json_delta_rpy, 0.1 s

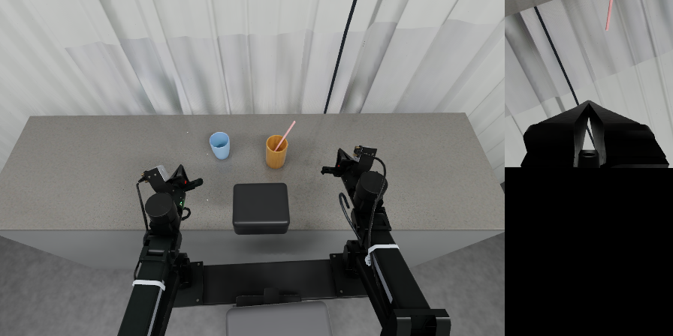R 295 -238 314, 98 9 -16, -3 94 34, 0. L 269 227 319, 98 -7 -17, -2 89 -46, 0. Camera -135 35 1010, 49 -1 -87, -6 -100 -2

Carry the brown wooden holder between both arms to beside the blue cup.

{"right": {"position": {"x": 12.6, "y": 3.7, "z": -2.3}, "rotation": {"roll": 3.3, "pitch": 1.1, "yaw": 0.8}}, "left": {"position": {"x": 7.9, "y": -5.9, "z": -1.3}, "rotation": {"roll": -3.7, "pitch": 1.4, "yaw": 0.4}}}
